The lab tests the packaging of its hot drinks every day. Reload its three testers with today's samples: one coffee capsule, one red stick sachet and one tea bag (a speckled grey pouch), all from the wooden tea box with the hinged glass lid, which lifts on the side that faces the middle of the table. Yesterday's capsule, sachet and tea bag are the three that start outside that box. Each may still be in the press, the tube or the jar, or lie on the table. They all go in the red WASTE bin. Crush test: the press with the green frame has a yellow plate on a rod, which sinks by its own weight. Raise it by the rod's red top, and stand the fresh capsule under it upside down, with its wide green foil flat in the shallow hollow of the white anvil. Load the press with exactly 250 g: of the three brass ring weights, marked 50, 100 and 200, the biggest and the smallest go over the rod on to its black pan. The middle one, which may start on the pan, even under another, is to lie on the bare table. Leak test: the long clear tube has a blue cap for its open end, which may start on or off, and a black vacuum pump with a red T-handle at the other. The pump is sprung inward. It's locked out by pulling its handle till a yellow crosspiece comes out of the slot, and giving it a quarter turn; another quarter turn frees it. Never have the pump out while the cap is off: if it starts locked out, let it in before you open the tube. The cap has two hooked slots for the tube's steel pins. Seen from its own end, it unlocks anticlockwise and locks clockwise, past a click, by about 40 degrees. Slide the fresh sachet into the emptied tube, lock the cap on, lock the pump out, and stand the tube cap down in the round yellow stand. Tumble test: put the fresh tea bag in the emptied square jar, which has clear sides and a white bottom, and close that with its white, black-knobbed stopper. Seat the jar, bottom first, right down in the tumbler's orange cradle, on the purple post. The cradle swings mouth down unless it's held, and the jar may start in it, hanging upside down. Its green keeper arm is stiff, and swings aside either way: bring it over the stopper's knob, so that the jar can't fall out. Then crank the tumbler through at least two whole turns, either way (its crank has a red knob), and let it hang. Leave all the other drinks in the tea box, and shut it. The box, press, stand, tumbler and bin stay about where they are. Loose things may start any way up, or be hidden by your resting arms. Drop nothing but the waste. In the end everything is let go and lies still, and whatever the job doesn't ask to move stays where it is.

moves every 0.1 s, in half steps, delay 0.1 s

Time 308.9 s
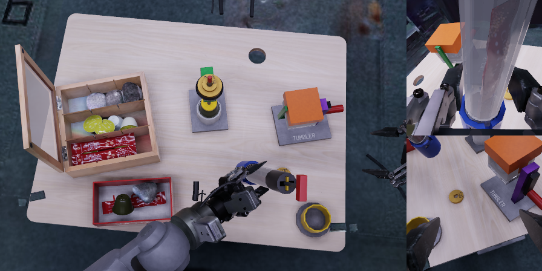C573 R589747319430569519530503595088e631677214 L535746309572538559546538419040e409742217

R526500504500498494500 L538510479492506495490
R526506498499496492500 L556510471487508491490
R530504500499494492500 L571510462483512487490
R520504500 L542508479489508493490
R506502504e502484504 L541508481492506495490
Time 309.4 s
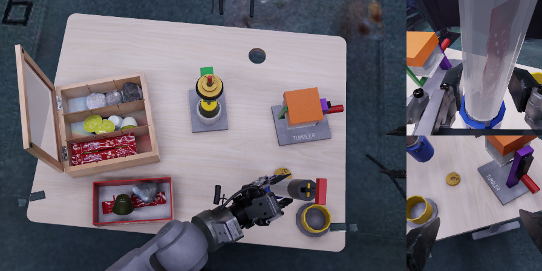C573 R597747319434574516526502597088e631678217 L548748303578538550543525413040e418745216

Re504480500 L556508471487508491490
R506502496 L571510462483510487490
R504500498 L542508479489506493490
L538508479492506495490
L544508476489508493490e514502521
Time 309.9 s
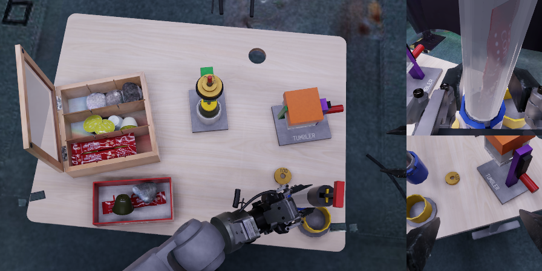C573 R597747319434574516526502597088e631676217 L560750297583537542539514409040e426746217

L546506474489508493490e512502525
L533506483494506495490
L531502483494506495490
Re502486500 L519502488
Re504484500 L515500491498502498490e492498527
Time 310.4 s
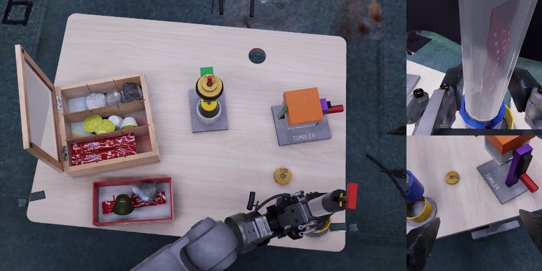C573 R597747319434574516526502597088e631676217 L568752293587536535535505407040e429747220

L517500491496502496490e489498533
L515504491
L513504491498504498490
L513500491
L513498491498504496490e492496527
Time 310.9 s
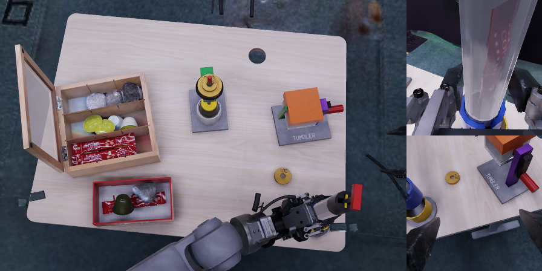C573 R597747319435574516526502597088e631674218 L571753291587535533534503406040e429746224

L513498491e489496533
L508502495498502500490
L505500494
L504498496
L502498498
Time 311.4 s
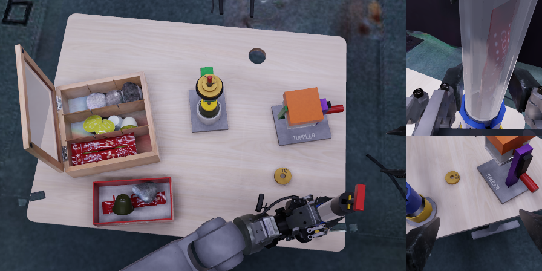C573 R597747319435574516526502597088e631674218 L573753290588535531533501406040e428746227

L502498498
L502498498
L502498498
L502498498
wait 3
L498504498499500492490
L492508499499500484490
L484520499496500480490
L482522501496498478490e461494493
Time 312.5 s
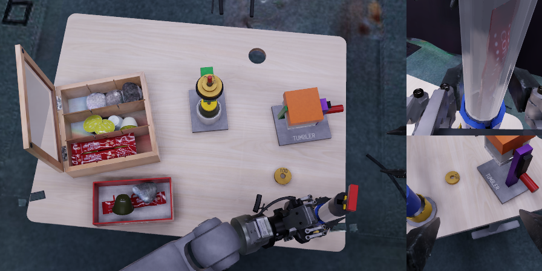C573 R597747319435574516526502597088e631674218 L573752290591527530532497405040e425746226

L484526501497498486490e466492505
L488530499500500494490
L488518499
L484520499
L494518500501500510490
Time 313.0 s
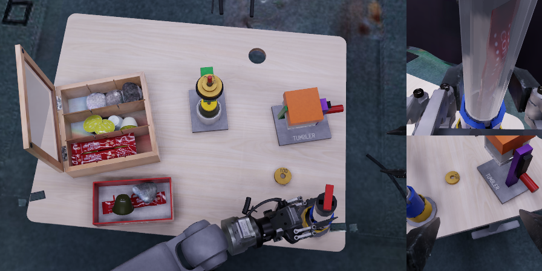C573 R597747319435574516526502597088e631674218 L570757290593518531532493406040e420745225

L508516499501500518490e500498530
L514510499503500518490e507498538
L516504497503502516490
L514504497503500514490
L510498497503500508490
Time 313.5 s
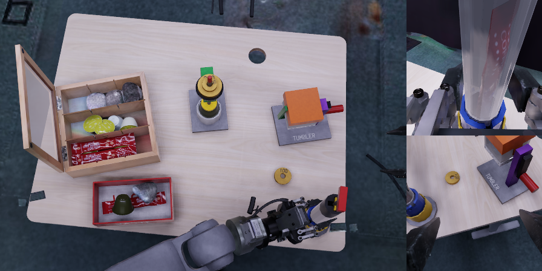C573 R597747319435574516526502597088e631674218 L571761290590531531533498406040e421744230

L506502496
L502506500e492494523
L502510500e490494525
L500514498502500504490
L500510498
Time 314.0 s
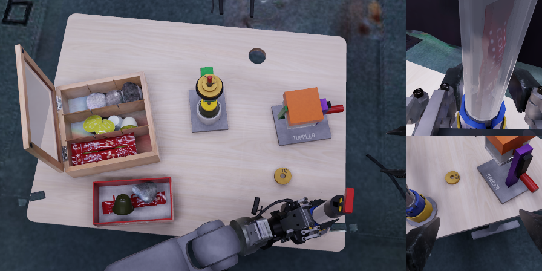C573 R597747319435574516526502597088e631674218 L573762290589533531533500406040e421744234

L500504500
Le497498510
hold
hold
hold
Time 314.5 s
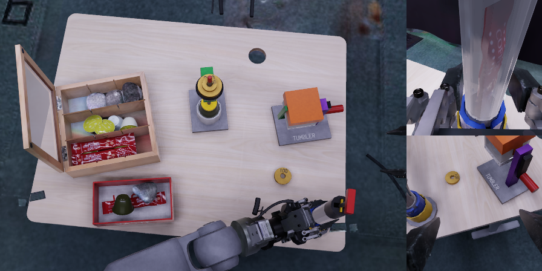C573 R597747319435574516526502597088e631674218 L573763290589534532533500406040e421744235

hold
L500508500
L500512500
L500516498
L500514498
L500514500e493496513
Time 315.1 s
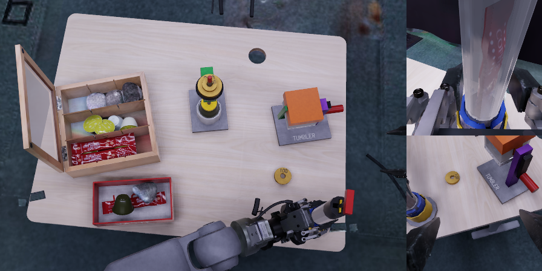C573 R597747319435574516526502597088e631674218 L573765290589533532533500406040e421743235

L500514500e493494517
L500508500500500500520
L500504498500500500520
L498502500500500500518
L498504498500500502507
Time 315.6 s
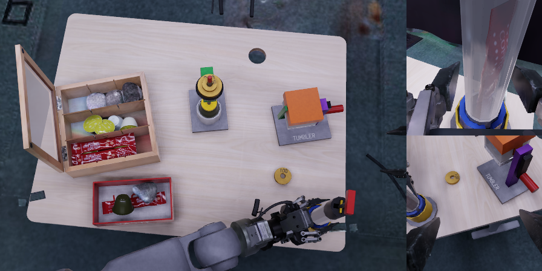C573 R597747319435574516526502597088e631674218 L573766290589533532534500406056e420743237

L498506498
L498506498
L498508500
L498508500
L498508498
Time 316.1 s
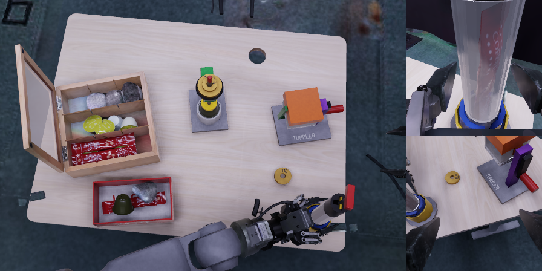C573 R597747319435574516526502597088e631674218 L573766290589533532534500406059e420743237

L498508498
L498508498
L498508498
L498508498
L498506500
L498504500
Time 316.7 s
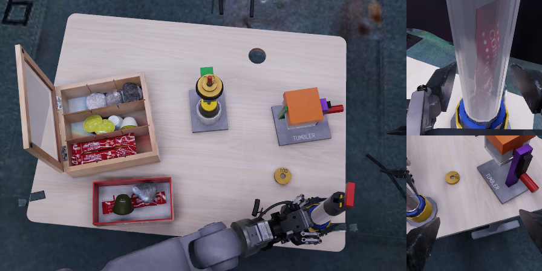C573 R597747319435574516526502597088e631674218 L573766290589533532534500406059e420743237

hold
hold
L475496492
L455490486
L440484481
L438478477
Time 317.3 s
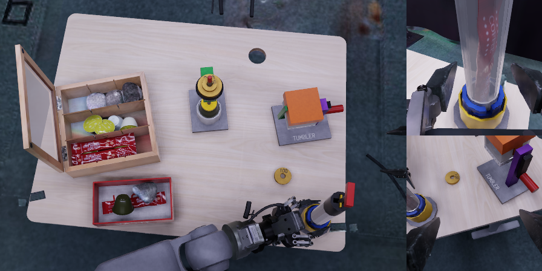C573 R597747319435574516526502597088e631674218 L567766288588534532534501406059e414742235

L457482483
L458476499491494493485
L445472510485490489485
L449480512489490493489
L451474516487488491500
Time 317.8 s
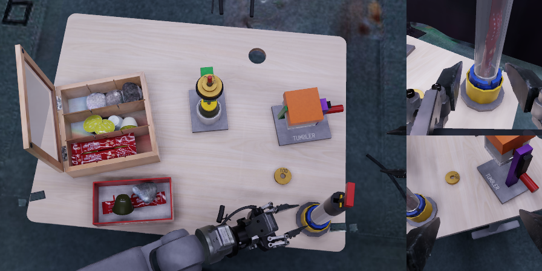C573 R597747319435574516526502597088e631674218 L553762287588533534538493408047e402738229

L443470521483486487500
L442474525485486489500e470488454
L444474523483486489500e476488450
L439472521481484487500
L442476523485484489500
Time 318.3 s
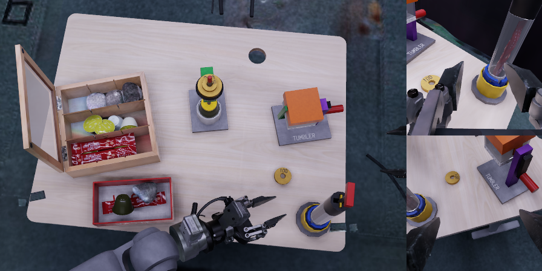C573 R597747319435574516526502597088e631674218 L539756292587530539547475415045e394734219

L444474523485484489500
L440472523481484489500
L444474523483486489500
L444474523485486489500
L438472523483484489500
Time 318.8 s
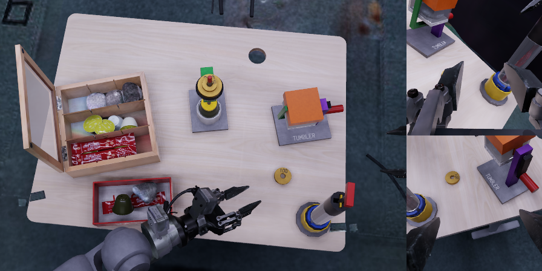C573 R597747319435574516526502597088e631674218 L524750298584529546555458428045e387729210

L442474523485486491500
L443474521487486489500e487482459
L437476521485484487500e488480453
L437478519485484489500
L435478515489486489500
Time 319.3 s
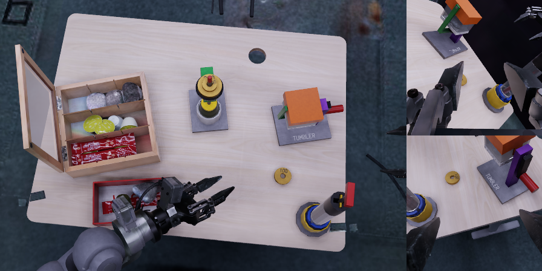C573 R597747319435574516526502597088e631674218 L509744303580528553558442443045e382723201

L433476513489484487500
L429480514489482487500
L431480510491482485500
L428482506493484485500e493462442
L428484504495482486500e497464440
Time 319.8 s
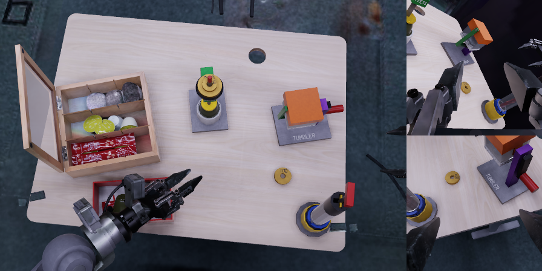C573 R597747319435574516526502597088e631674218 L492739306575523562557429458045e377714191

L452490506497488492500
L456492500497490490500
L438486501499484486500
L426490500497480486500
L454496498497488492500
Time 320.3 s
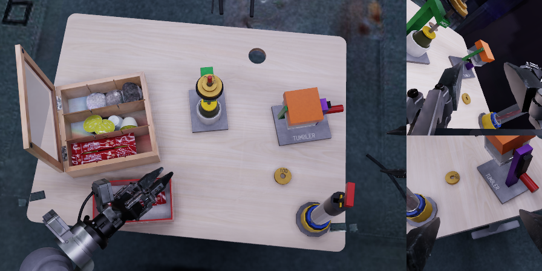C573 R597747319435574516526502597088e631674218 L477735307568516571553422467045e376706179

L454494498499488490500
L438488499499484486500e522480450
L424494498497482486500
L450496500499488490500
L450496500499488492500
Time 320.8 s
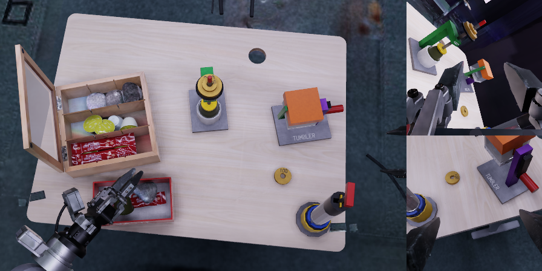C573 R597747319435574516526502597088e631674218 L463733306561510579548416474045e380700168

L436488499499484486500
L424490498499480484500
L452496500499488492500
L452496500499488492500
L438488499499484486500e531492467
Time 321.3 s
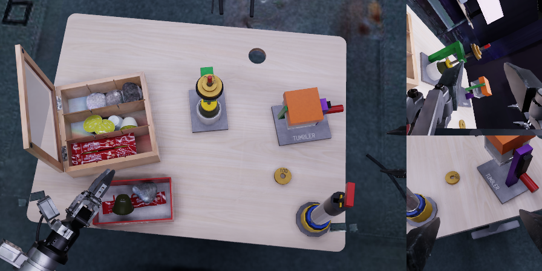C573 R597747319435574516526502597088e631674218 L449730306552505586542411480045e384696161

L424492498499480484500e537492461
L452494498499488490500
L454496498499488492500
L438488499499484486500
L424488498499482484500
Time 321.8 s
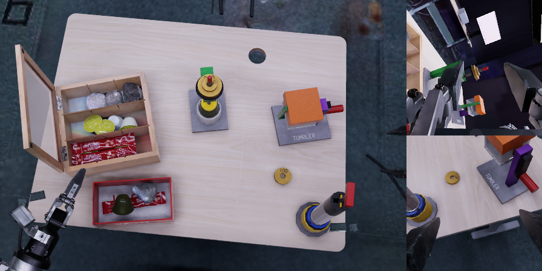C573 R597747319435574516526502597088e631674218 L435728306540500592533407485045e390694155

L454494498499490492500
L454496498499488492500
L438488497499484486500e530500479
L425488496499482484500
L452492498499488492500
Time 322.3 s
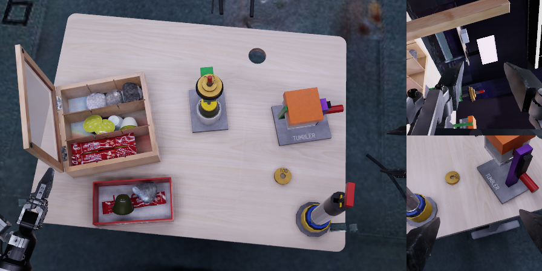C573 R597747319435574516526502597088e631674218 L419725305528497596523403490045e395693150

L454494500499488492500
L436488503499484486500
L426488504499482484500
L454492502499488492500
L464494521497492492500
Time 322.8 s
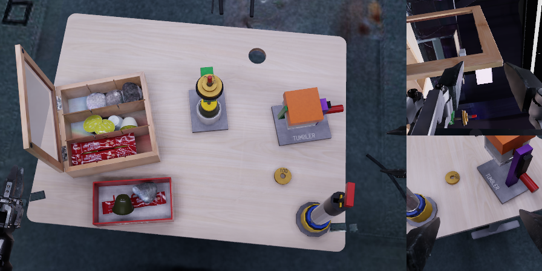C573 R597747319435574516526502597088e631674218 L405723306515495599513401493045e399693148

L455490544495492488500
L462484545497494490500
L480486554498498494500e483540534
L493492567498502496500e474546546
L498486574500504496500
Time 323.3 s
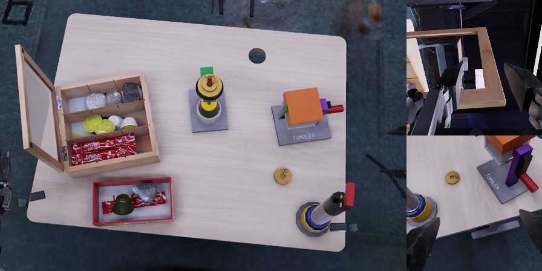C573 R597747319435574516526502597088e631674218 L397721316510499599506400499045e395699154

L498492544
L501494540498502498500
L502500546
L502492548498504498500
L501496538
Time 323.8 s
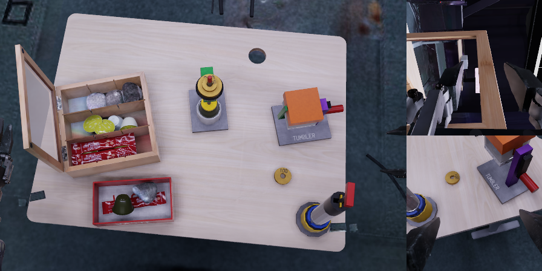C573 R597747319435574516526502597088e631674218 L397720329513501599504400501045e388706165

L501496532
L501498518
L499498514498500498500
L499500516
L499496516
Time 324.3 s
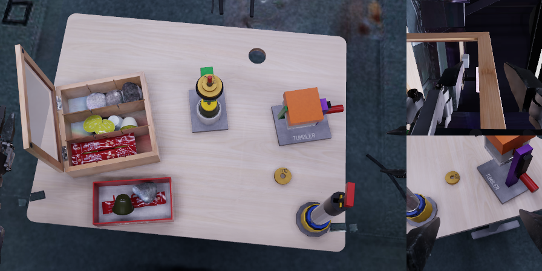C573 R597747319435574516526502597088e631674218 L398720335514503599503400502045e385708170

L499498514500502498500
L499498514
L501500514
L501500512
L499500508
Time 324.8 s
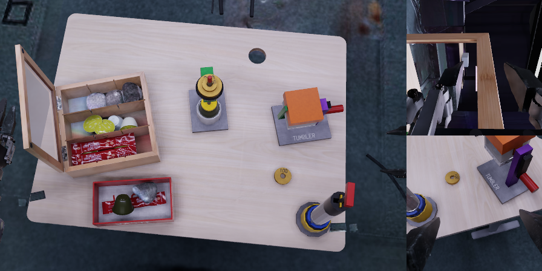C573 R597747319435574516526502597088e631674218 L398719339515503599502400502045e383709174

L498498504
hold
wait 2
L510496505
L523496508498502500500
L521496506
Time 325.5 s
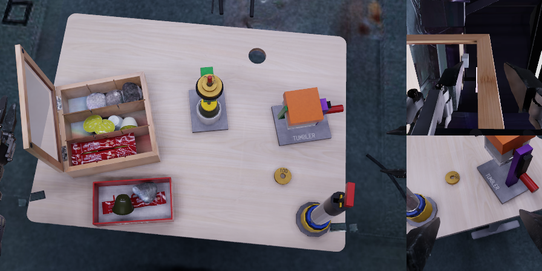C573 R597747319435574516526502597088e631674218 L399719340515503599502400503045e382710175

L516494505
L518496505
L520496504
L512496503
L510498501
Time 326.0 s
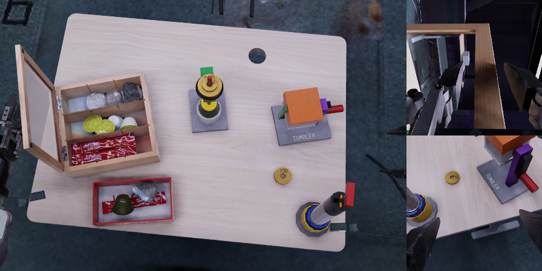C573 R597747319435574516526502597088e631674218 L403719341516504599502400503045e382711177

L512498501
L514498501
L514498503
L512498503
L508498501502502500460
